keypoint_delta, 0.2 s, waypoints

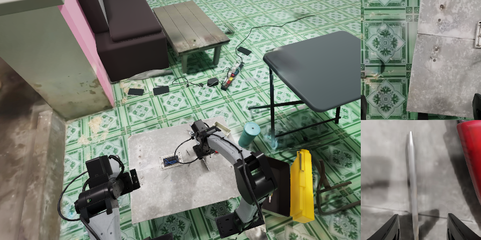R 118 866 299, 0 100 3, 90 -1 43, 43. L -222 671 119, -11 94 32, 94 0 34, 97. Camera 893, 0 86 50, 100 0 0

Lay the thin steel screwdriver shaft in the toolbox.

R497516493496499489503501494 L500500500504500502496500499
